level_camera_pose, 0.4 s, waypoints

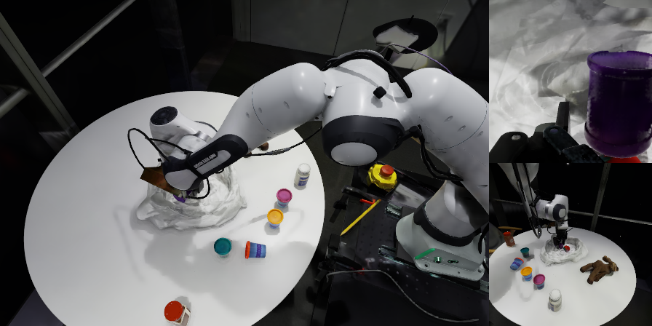R -195 834 514, 0 100 0, -89 0 46, 68. Camera 860, 0 80 60, 100 0 0
R451709379500600500411500546068

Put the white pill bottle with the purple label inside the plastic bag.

R456699379500600500411500546068
